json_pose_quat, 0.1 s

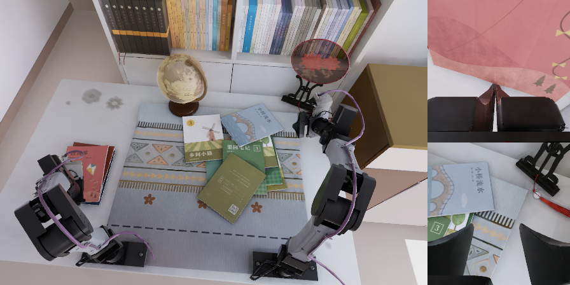R 489 -350 144, 81 35 -48, 39 -92 -1, 70. L 149 460 16, 13 23 -96, 28 -94 -19, 0. Camera -100 -35 966, 50 2 -87, 7 -100 2
{"right": {"position": [0.489, -0.350, 0.144], "rotation": [0.108, -0.843, -0.169, -0.500], "gripper": 0.070}, "left": {"position": [0.149, 0.460, 0.016], "rotation": [0.108, -0.982, -0.131, -0.081], "gripper": 0.000}}

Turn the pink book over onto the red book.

{"right": {"rotation": [0.108, -0.842, -0.169, -0.500]}, "left": {"position": [0.148, 0.460, 0.016], "rotation": [0.108, -0.982, -0.130, -0.081]}}
